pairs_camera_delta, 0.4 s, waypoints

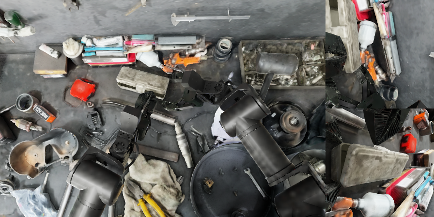R -1 -62 1016, -76 -8 65, 28 -94 21, 72. L -39 -45 938, 32 -70 64, 93 35 -8, 0. Camera 990, 0 -22 -98

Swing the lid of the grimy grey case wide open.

R: position x=+2 y=-2 z=+0 rotation rx=-0.2 ry=-0.1 rz=+0.4 grip=-17 | L: position x=+3 y=-8 z=+21 rotation rx=-1.3 ry=-0.7 rz=+0.2
